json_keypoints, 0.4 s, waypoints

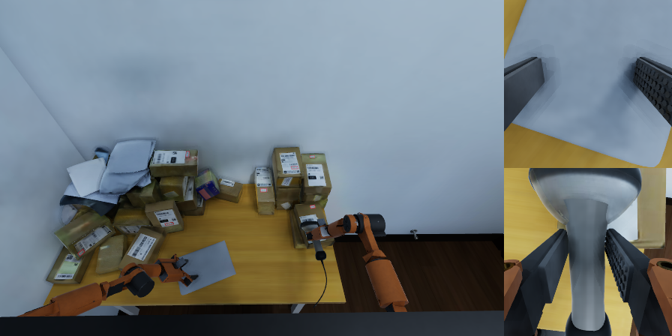R 493 -263 156, 33 5 -94, 13 -99 -1, 33. L 419 249 13, 31 -37 -87, -77 -63 -1, 73. Base. Camera 59 1 1065, 66 -1 -75, -1 -100 0
{"right": {"points": [452.8, -269.3, 268.7, 489.0, -237.0, 155.9, 496.0, -289.3, 155.5]}, "left": {"points": [381.6, 293.8, 118.2, 383.0, 219.7, 13.0, 454.8, 278.3, 13.6]}, "base": [0.0, 0.0, 0.000]}

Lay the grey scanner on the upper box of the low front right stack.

{"right": {"points": [470.9, -276.7, 268.3, 507.8, -249.3, 155.4, 513.4, -291.7, 155.1]}, "left": {"points": [376.1, 307.9, 117.9, 377.2, 234.3, 12.5, 448.7, 293.0, 12.8]}, "base": [-0.2, 0.2, 0.001]}
